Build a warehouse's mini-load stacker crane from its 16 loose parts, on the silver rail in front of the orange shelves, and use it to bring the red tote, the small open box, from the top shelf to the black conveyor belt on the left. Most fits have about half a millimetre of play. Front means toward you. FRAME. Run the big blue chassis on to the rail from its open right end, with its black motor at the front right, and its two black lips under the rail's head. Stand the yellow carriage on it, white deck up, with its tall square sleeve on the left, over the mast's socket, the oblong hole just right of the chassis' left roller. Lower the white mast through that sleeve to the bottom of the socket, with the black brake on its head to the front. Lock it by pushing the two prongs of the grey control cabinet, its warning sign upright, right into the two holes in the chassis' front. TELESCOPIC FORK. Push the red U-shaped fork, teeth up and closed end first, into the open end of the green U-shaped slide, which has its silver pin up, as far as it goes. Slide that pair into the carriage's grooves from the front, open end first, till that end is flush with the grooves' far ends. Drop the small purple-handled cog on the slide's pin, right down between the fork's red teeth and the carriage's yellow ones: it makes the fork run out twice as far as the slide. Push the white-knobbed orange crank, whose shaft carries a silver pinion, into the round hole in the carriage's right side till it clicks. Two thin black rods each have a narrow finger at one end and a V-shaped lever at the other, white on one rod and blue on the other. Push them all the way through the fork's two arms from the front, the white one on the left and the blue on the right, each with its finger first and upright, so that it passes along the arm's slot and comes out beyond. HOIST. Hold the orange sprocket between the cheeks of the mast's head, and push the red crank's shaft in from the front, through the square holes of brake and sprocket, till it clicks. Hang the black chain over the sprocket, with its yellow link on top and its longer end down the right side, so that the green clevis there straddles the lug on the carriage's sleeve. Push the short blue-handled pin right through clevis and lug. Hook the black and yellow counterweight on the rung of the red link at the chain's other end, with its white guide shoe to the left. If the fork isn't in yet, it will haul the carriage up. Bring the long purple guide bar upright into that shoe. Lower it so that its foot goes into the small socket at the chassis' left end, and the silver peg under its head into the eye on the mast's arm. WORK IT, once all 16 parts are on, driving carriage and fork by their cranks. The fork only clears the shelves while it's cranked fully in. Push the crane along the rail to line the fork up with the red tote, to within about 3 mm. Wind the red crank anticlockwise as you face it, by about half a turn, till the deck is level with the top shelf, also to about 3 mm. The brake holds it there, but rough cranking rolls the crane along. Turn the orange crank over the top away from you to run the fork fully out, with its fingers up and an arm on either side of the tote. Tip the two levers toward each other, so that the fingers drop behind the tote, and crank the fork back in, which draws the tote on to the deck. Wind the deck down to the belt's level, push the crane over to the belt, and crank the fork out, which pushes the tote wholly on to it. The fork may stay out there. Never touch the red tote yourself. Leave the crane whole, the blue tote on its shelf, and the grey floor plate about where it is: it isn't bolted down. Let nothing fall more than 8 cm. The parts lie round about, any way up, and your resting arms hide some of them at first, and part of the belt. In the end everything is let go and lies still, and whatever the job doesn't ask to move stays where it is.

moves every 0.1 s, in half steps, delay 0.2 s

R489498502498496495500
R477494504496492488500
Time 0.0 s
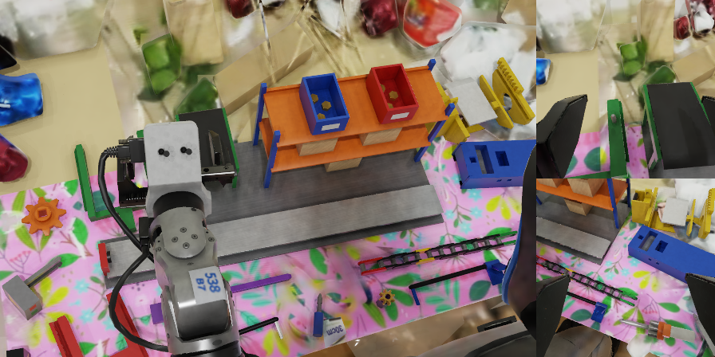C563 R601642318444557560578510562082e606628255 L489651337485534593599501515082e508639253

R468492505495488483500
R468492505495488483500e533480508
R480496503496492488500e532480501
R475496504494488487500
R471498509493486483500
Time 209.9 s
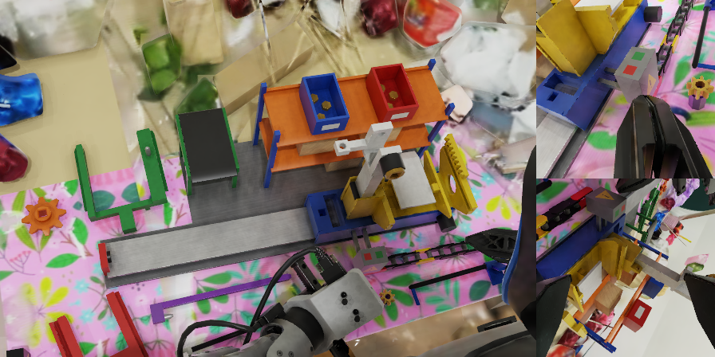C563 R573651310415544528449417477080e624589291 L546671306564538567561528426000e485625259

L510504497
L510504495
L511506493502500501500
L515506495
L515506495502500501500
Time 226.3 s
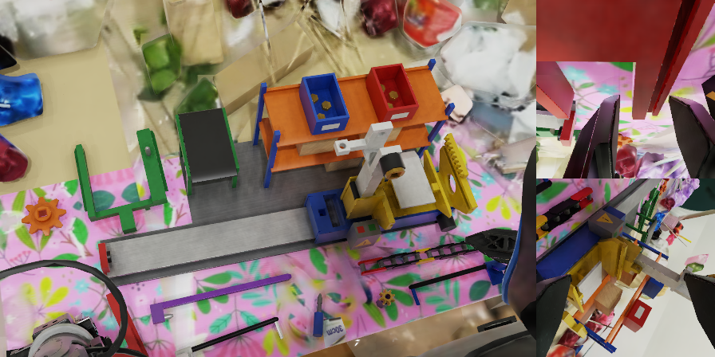C563 R573651310415544528449417477080e624589291 L463677289477588542413501451034e471596249

hold
hold
hold
L500500500500500500474
L500500500500500500474
L500500500500500500486
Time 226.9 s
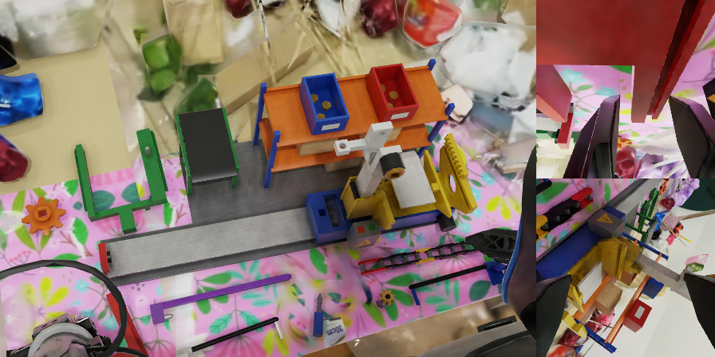C563 R573651310415544528449417477080e624589291 L463678289477588542413500451023e471597249

L500500500500500500490
L500500500500500500490
L500500500500500500490
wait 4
R488494498501498503460 L500498500
R478490496501496504460 L500494500
R468486495502496507460 L500492500
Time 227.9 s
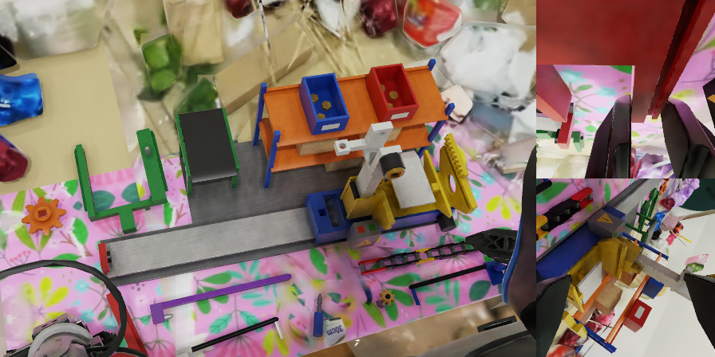C563 R572651310415544528449417477066e624589291 L463678289477588542413500451019e471596249

R465484496502494507474 L499490502
R465482498504494508487 L501490503
R465482498504494508500 L499490502
R463482495501494509500 L499490502
R471484498502496507500 L501492503
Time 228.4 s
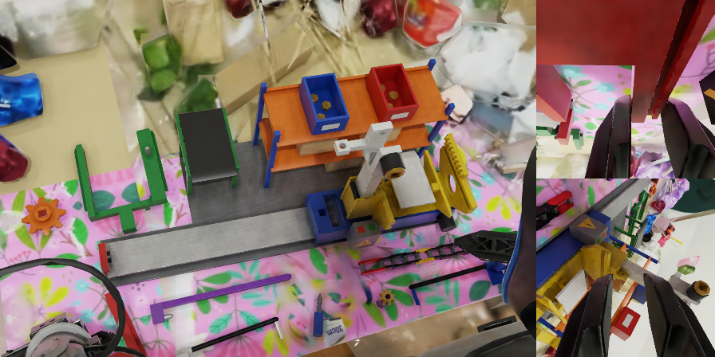C563 R566649309412540525454415476021e624590292 L462676289477588541413500451019e471595249

R472484496502496507500 L501486504
R468484495504496508500 L501482504
R463482495503494510500 L501478504
R463480497504494508500 L502478505
R465480498504494508500 L502476507
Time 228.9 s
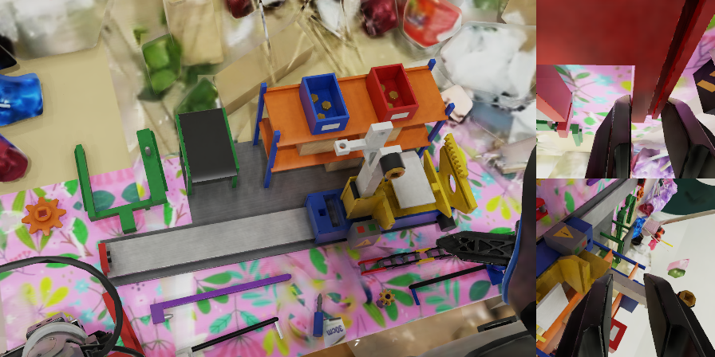C563 R560646308410536523459413475021e623591293 L462674289477588541413500450019e471593248

R463480495503494510500 L502476507
R463480495503494510500 L502478505
R471482498504496508500 L502482505
R471482498504496508500 L508488507499500496490
R467482497504496508500 L514492507498498493490
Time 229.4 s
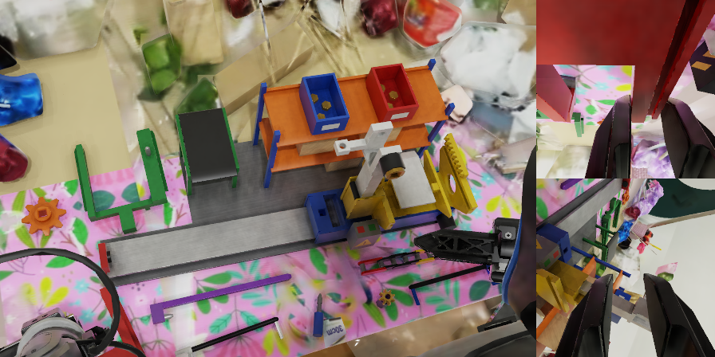C563 R554643307407532520464411473021e622594295 L462670289477588541413500450019e471590246

R463478497503494510500 L518492509497498490490
R463478497505494510500 L519492507496498488490
R463478495503494510500 L518492509496498488490
R463478495503496510500 L519494507496496488490
R465476498505496510500 L518494509498496489490
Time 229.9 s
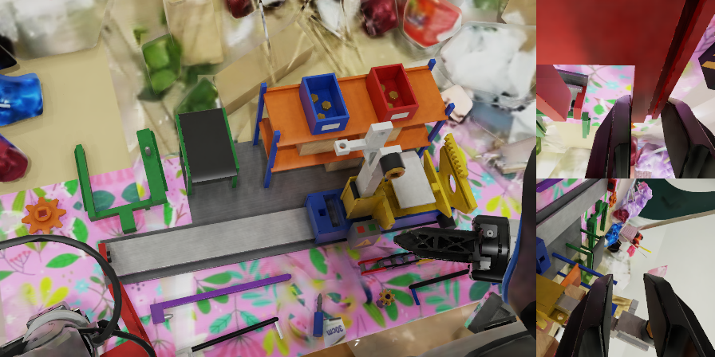C563 R547641306405527518469409472021e621596296 L465669289482591537414504449019e471589246

R471480498505496508500 L516494508499498491490
R483484500504496506500 L522492510496498488490
R489486500 L530490511493498483490
R491488501 L536490511493496478490
R494490500 L535492510493496478490
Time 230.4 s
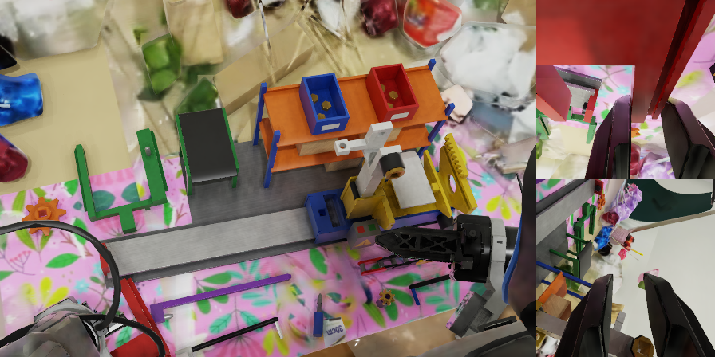C563 R543639305404524516472409471021e619598298 L469668290489594534416509447019e471589247

R494490500e504504495 L535492510493494478490
R494490500 L534490512493494478490
R494490500 L536490513491494478490
R493490502 L534490512492496480490
R496492501 L534490512492496480490
